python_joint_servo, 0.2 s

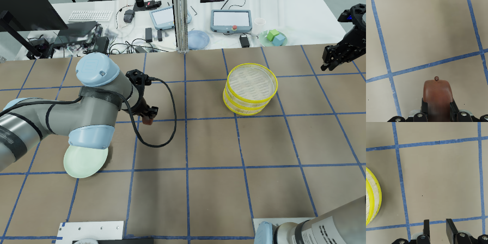R joints 62 -64 75 -101 -91 -24, 653 -568 214, -2 -1 -100, -6 -100 1, 26. L joints -99 -97 -113 -50 87 4, 501 146 157, 15 -7 -99, -22 -97 4, 28. Camera 224 -16 693, 41 3 -91, -2 -100 -5
right.servo_j([1.090, -1.121, 1.304, -1.756, -1.587, -0.425])
right.gripper.move(0.026)
left.servo_j([-1.731, -1.690, -1.978, -0.879, 1.515, 0.062])
left.gripper.move(0.028)

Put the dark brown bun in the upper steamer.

left.servo_j([-1.917, -1.854, -1.757, -0.884, 1.521, 0.042])
left.gripper.move(0.000)
